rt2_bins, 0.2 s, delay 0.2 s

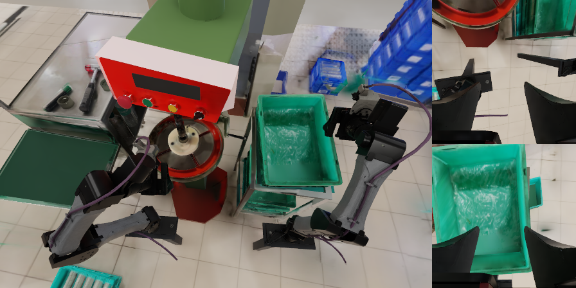R 313 -385 401, 83 -2 -56, -3 -100 -1, 73. L 97 221 296, 54 -28 -80, -8 -96 28, 69. Camera -126 21 976, 51 2 -86, 6 -100 1

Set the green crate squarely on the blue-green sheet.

0 128 128 128 128 129 128 38 128 128 128 128 128 128 51
